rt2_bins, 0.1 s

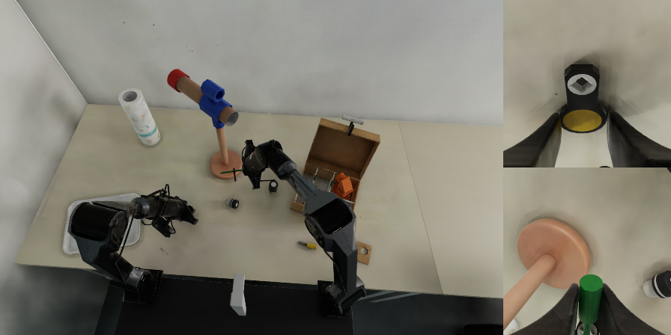R 384 1 132, 24 31 -92, -93 -22 -31, 15. L 266 210 17, 34 -23 -91, 56 83 -1, 35. Camera -97 -41 1021, 48 2 -88, 6 -100 1

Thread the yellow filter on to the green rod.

0 128 128 128 128 128 128 255 128 127 135 128 127 127 255
